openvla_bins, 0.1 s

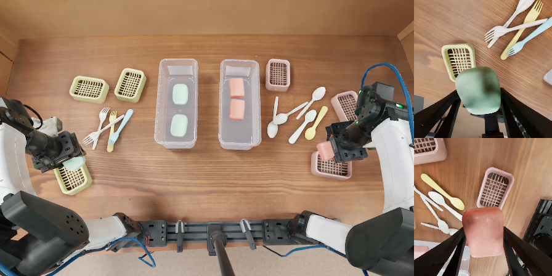R 372 32 670, 9 30 95, 12 94 -31, 58. L -394 56 663, 1 30 95, 88 -45 14, 62. Camera 786, 0 -30 -95

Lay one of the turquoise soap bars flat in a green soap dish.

136 133 133 127 132 139 115 119 135 133 127 129 125 115
